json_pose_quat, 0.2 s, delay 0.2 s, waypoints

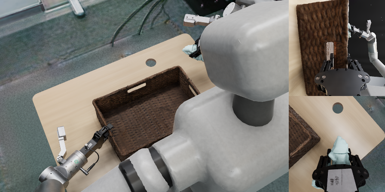R 497 -250 139, 34 37 -86, 76 -65 1, 42. L 338 209 105, 43 -89 -16, 0 -18 98, 33. Camera -159 295 1100, 48 -23 -84, -45 -89 -2
{"right": {"position": [0.497, -0.250, 0.139], "rotation": [0.103, -0.876, -0.405, -0.240], "gripper": 0.042}, "left": {"position": [0.338, 0.209, 0.105], "rotation": [0.625, 0.749, 0.143, 0.167], "gripper": 0.033}}

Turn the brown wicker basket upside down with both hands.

{"right": {"position": [0.500, -0.243, 0.070], "rotation": [0.110, -0.867, -0.432, -0.224], "gripper": 0.000}, "left": {"position": [0.337, 0.209, 0.106], "rotation": [0.626, 0.750, 0.136, 0.166], "gripper": 0.000}}
